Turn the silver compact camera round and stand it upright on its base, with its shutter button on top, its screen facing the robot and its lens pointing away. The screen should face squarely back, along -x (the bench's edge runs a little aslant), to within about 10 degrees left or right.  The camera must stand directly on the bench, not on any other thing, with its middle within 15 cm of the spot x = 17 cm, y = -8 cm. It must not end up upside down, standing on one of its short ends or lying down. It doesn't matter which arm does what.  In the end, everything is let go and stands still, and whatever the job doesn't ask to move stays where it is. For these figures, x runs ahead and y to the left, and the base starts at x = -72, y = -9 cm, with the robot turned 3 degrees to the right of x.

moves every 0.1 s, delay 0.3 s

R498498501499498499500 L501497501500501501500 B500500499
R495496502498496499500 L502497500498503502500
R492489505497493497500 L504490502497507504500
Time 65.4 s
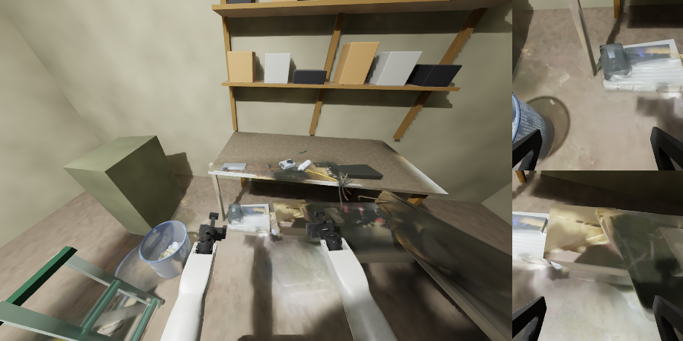C538 R584687365506561579599486503089e580658214 L442690362491562578599514500090e452658211 E500538

R490484507496490495500 L505485504497509505500
R487478510495486493500 L501476507497511508500
R488475513495485491500 L503473508496513509500
R491473514495485490500 L504470509496515510500
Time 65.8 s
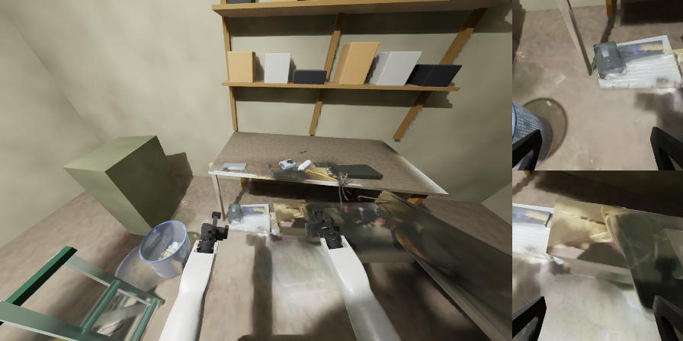C538 R580686366502565576598483513089e586657218 L446687363496563577598517492090e447658213 E500538

R491473514495484491500 L503469510496514510500
R490474513494484491500 L502470510496514510500
R492473514494485491500 L502470510496514510500
R490473514494486491500 L502469510496514510500
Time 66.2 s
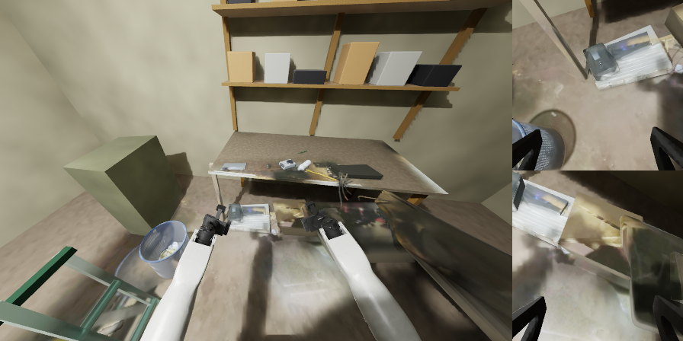C538 R573678370492572569589474537089e598653227 L450677366504568573592526471090e432654220 E500538

R476476511492483492500e483497533 L501468510496514511500
R466477510490480493500e505486540 L502469510496513510500e511499525
R478471515493482491500e521477545 L514471508494515509500e500493530
R491466519495484490500 L518470508494516508500
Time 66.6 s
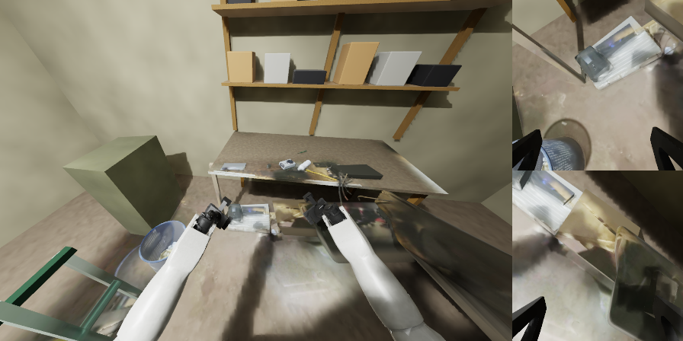C538 R571669374488578561576468556089e603649239 L452665369509573568579537451090e419648230 E500538

R496467519496485490500 L508465513497514509500
R492471516495484491500 L497465514497513510500
R488473514494483491500e505475540 L497466513497513510500e476473536
R488472515494483491500e497477539 L501467512497514510500e486475534
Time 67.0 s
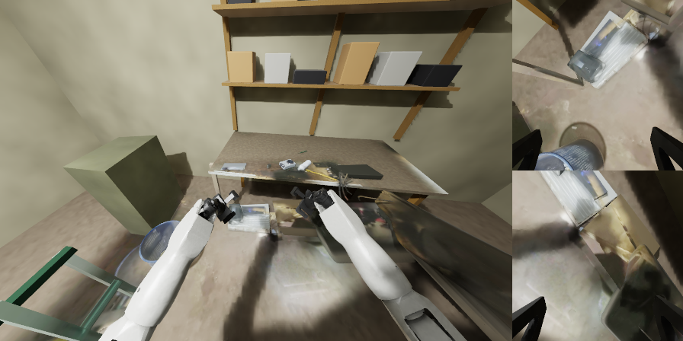C538 R562660379484586549556467576089e607641255 L462656371516580558562538431090e417644242 E500538

R482471516495484492500 L505468512497513509500
R480473513494484493500 L510471509496514508500
R484473514494484492500 L503468512496514509500
R486472515495485492500 L499466514497513510500e497474534
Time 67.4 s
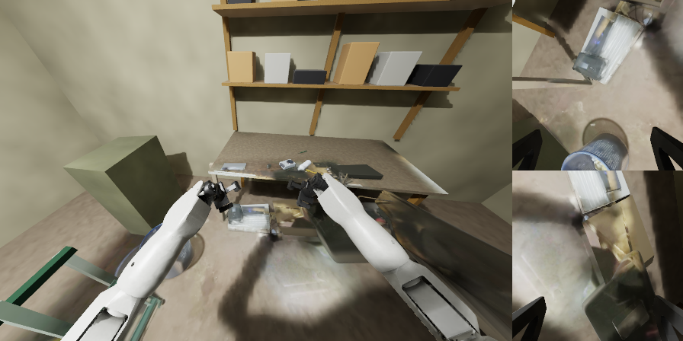C538 R557651383486592536532470590089e611631270 L464644374516585550541540418090e408633256 E500538

R485471515495484492500 L502465514497514510500e500474533
R482472514495484492500 L508468512497514508500
R480474513494484493500 L511470509496514508500
R480474512494484493500e492460534 L507469510496514508500
